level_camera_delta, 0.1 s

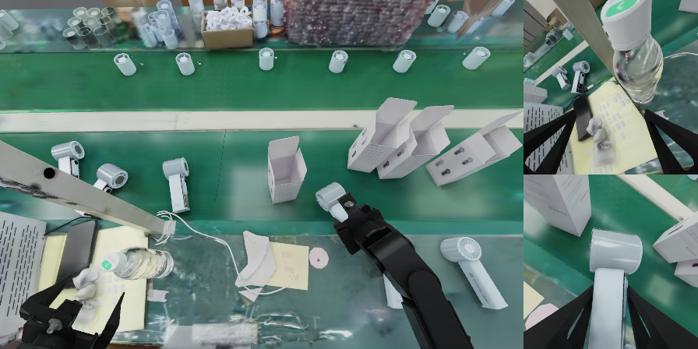R 203 579 128, -17 79 59, 83 -21 51, 47. L -337 492 -38, 0 62 78, 85 41 -33, 99. Camera 643, -1 92 39, 100 2 0

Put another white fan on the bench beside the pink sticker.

R497488473503507501455
